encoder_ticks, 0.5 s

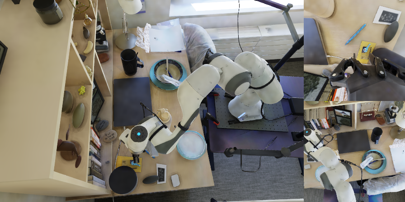R joints 14 44 19 -85 -22 132 30, 651 358 95, 11 2 -99, -17 99 0, 58. Camera 550 603 1231, 2 -45 -89, -100 -6 1
2209,2551,2267,1077,1799,3551,2393,58

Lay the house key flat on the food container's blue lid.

2241,2567,2261,1065,1786,3580,2427,58
